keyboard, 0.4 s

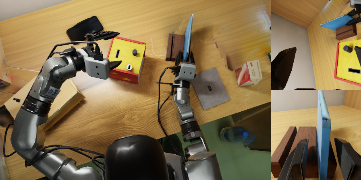R 179 894 304, 13 5 99, 99 0 -13, 33. L -51 684 249, 83 36 43, 2 75 -66, 81. Camera 942, 0 98 19, 100 0 0

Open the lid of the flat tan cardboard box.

R> a4 s24
